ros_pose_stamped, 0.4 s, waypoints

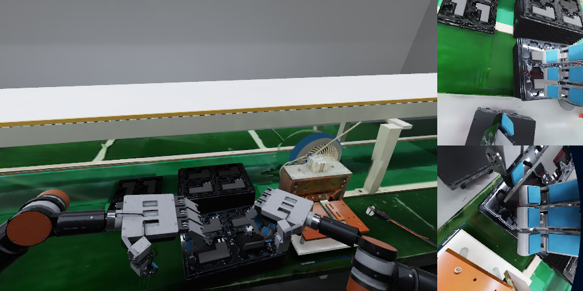R 536 -142 126, -1 0 -100, -95 -32 1, 0, tips -100 -73 130, -82 -84 114, -53 -92 100, -28 -108 96. L 438 136 193, 14 21 -97, 75 -66 -4, 77, tips -103 55 141, -120 148 144, -92 163 142, -60 173 139. Base. Camera 119 0 700, 87 0 -50, 1 -100 0
right_pose: {position: {x: 0.5364, y: -0.1418, z: 0.1258}, orientation: {x: 0.813, y: -0.582, z: -0.003, w: 0.003}}
right_gripper: {position: 0.0000}
right_thumb: {thumb_x: -0.0998, thumb_y: -0.0732, thumb_z: 0.1302}
right_index: {index_x: -0.0816, index_y: -0.0841, index_z: 0.1139}
right_middle: {middle_x: -0.0528, middle_y: -0.0924, middle_z: 0.0997}
right_ring: {ring_x: -0.0283, ring_y: -0.1078, ring_z: 0.0956}
left_pose: {position: {x: 0.4383, y: 0.1356, z: 0.1933}, orientation: {x: -0.905, y: -0.405, z: -0.107, w: 0.068}}
left_gripper: {position: 0.0773}
left_thumb: {thumb_x: -0.1033, thumb_y: 0.0546, thumb_z: 0.1413}
left_index: {index_x: -0.1195, index_y: 0.1475, index_z: 0.1438}
left_middle: {middle_x: -0.0916, middle_y: 0.1634, middle_z: 0.1423}
left_ring: {ring_x: -0.0605, ring_y: 0.1733, ring_z: 0.1386}
base: {forward: 0.0000, left: 0.0000, turn_left: 0.000}

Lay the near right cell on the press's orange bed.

right_pose: {position: {x: 0.5398, y: -0.1906, z: 0.1669}, orientation: {x: 0.810, y: -0.586, z: -0.003, w: 0.000}}
right_index: {index_x: -0.0812, index_y: -0.0835, index_z: 0.1132}
right_middle: {middle_x: -0.0529, middle_y: -0.0927, middle_z: 0.1001}
right_ring: {ring_x: -0.0284, ring_y: -0.1080, ring_z: 0.0959}
left_pose: {position: {x: 0.4382, y: 0.1355, z: 0.1931}, orientation: {x: -0.905, y: -0.405, z: -0.107, w: 0.068}}
left_gripper: {position: 0.0771}
left_thumb: {thumb_x: -0.1027, thumb_y: 0.0539, thumb_z: 0.1416}
left_index: {index_x: -0.1195, index_y: 0.1474, index_z: 0.1438}
left_middle: {middle_x: -0.0914, middle_y: 0.1632, middle_z: 0.1422}
left_ring: {ring_x: -0.0603, ring_y: 0.1730, ring_z: 0.1385}
base: {forward: 0.0000, left: 0.0001, turn_left: 0.001}
